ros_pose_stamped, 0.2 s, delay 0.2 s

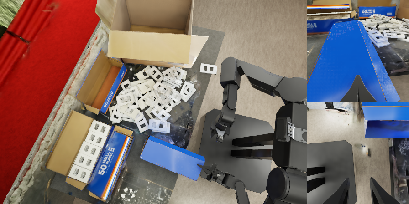R 239 33 137, 4 56 -83, 100 -10 -1, 29. L 290 211 112, 94 -23 -24, -24 -97 -1, 0. Camera 554 203 1263, 7 -25 -97, -97 -25 -1
right_pose: {position: {x: 0.2393, y: 0.0326, z: 0.1368}, orientation: {x: -0.709, y: -0.641, z: -0.213, w: 0.202}}
right_gripper: {position: 0.0294}
left_pose: {position: {x: 0.2896, y: 0.2112, z: 0.1120}, orientation: {x: 0.782, y: -0.096, z: 0.612, w: 0.070}}
left_gripper: {position: 0.0000}

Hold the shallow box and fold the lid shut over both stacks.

right_pose: {position: {x: 0.2417, y: 0.0316, z: 0.1384}, orientation: {x: -0.709, y: -0.639, z: -0.221, w: 0.201}}
right_gripper: {position: 0.0302}
left_pose: {position: {x: 0.2855, y: 0.2110, z: 0.0986}, orientation: {x: 0.785, y: -0.096, z: 0.608, w: 0.069}}
